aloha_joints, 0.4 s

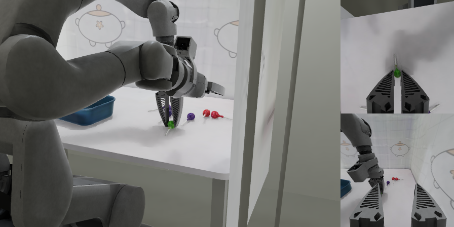R joints -144 5 9 -166 5 -24 7, 350 -262 166, 92 0 -38, -1 -100 -1, 119. L joints -21 -8 120 -52 -6 -38 -57, 449 -147 20, -7 -11 -99, 10 99 -12, 23. Camera -625 -529 454, 89 32 -33, 34 -94 0
[-0.364, -0.140, 2.091, -0.908, -0.102, -0.670, -0.996, 0.19, -2.506, 0.084, 0.152, -2.891, 0.082, -0.426, 0.130, 0.99]

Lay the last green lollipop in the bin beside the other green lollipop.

[-0.454, -0.078, 2.058, -1.024, -0.164, -0.646, -1.052, 0.11, -2.506, 0.084, 0.152, -2.891, 0.082, -0.426, 0.130, 0.99]
